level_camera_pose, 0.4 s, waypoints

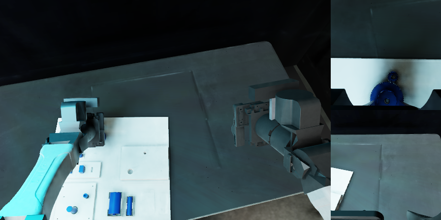R 215 576 242, -16 69 71, 98 1 21, 73. L -223 765 282, -1 83 56, 100 0 3, 43. Camera 794, 1 89 45, 100 -1 0
R554644311484569571598501521073 L444691320499583556600500503043

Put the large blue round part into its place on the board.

L444683321499580560600500503043
